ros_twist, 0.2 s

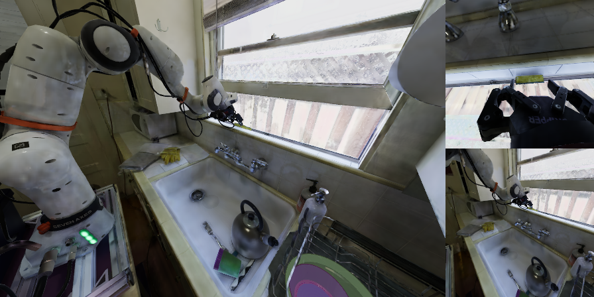R 810 52 293, 63 -6 -77, 10 99 0, 87. Camera 176 -539 556, 57 67 -47, 76 -65 1

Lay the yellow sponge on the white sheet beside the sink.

twist: {linear: {x: 0.036, y: -0.004, z: -0.035}, angular: {x: 0.00, y: 0.00, z: 0.00}}
gripper: {position: 0.087}
